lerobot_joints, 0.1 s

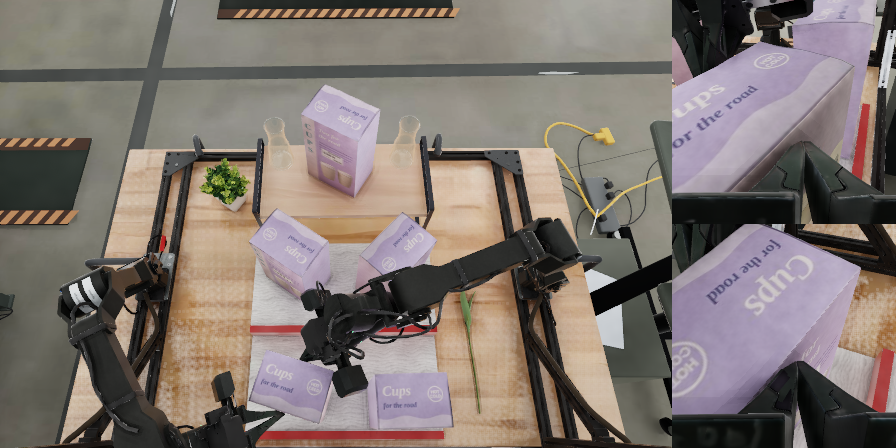R joints 21 115 102 -27 -6 2, -203 69 227, -34 70 -63, 92 38 -8, 0. L joints -62 116 97 -55 -67 -67, -296 117 222, 35 -87 -35, -93 -34 -9, 0. Camera -303 11 1023, 42 1 -91, 0 -100 -1
{"right_j1.pos": 20.5, "right_j2.pos": 114.5, "right_j3.pos": 101.8, "right_j4.pos": -27.3, "right_j5.pos": -5.6, "right_j6.pos": 2.1, "right_grip.pos": 0, "left_j1.pos": -61.6, "left_j2.pos": 115.7, "left_j3.pos": 97.2, "left_j4.pos": -55.0, "left_j5.pos": -67.4, "left_j6.pos": -67.0, "left_grip.pos": 0}

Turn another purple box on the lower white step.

{"right_j1.pos": 20.7, "right_j2.pos": 115.1, "right_j3.pos": 102.7, "right_j4.pos": -26.6, "right_j5.pos": -7.5, "right_j6.pos": 1.0, "right_grip.pos": 0, "left_j1.pos": -61.3, "left_j2.pos": 117.1, "left_j3.pos": 98.8, "left_j4.pos": -55.6, "left_j5.pos": -69.3, "left_j6.pos": -67.4, "left_grip.pos": 0}
